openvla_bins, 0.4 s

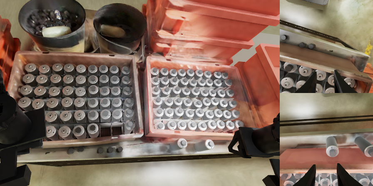R 279 160 467, -19 49 85, -98 -10 -17, 31. L -243 122 369, -12 61 78, -92 23 -32, 25. Camera 602, 20 -43 -88

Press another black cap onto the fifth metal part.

128 128 128 128 128 128 91 108 141 117 128 128 128 74
